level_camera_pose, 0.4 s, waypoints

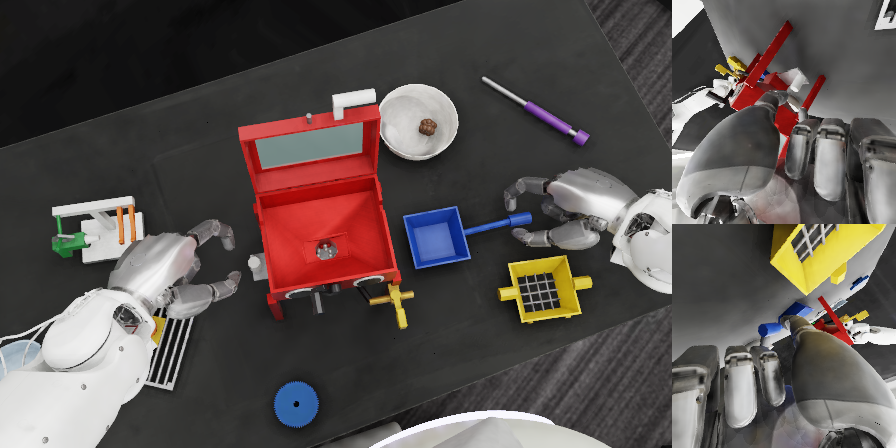R 264 922 307, -61 79 -6, 14 3 -99, 28, tips -52 -76 198, -46 -109 197, -24 -75 100, -4 -78 94, 14 -85 84. L -140 850 224, 59 78 18, -26 -3 97, 30, tips -47 77 197, -46 116 198, -22 76 100, -2 78 94, 15 87 84. Camera 964, 0 95 31, 100 0 0
R566730327439579494514503401028t500500500i500500500m500500500r500500500l500500500 L465712306559578518474497597030t500500500i500500500m500500500r500500500l500500500

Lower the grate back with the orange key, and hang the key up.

R568719327439579494514503401031 L465712306559578518474497597032t500501500
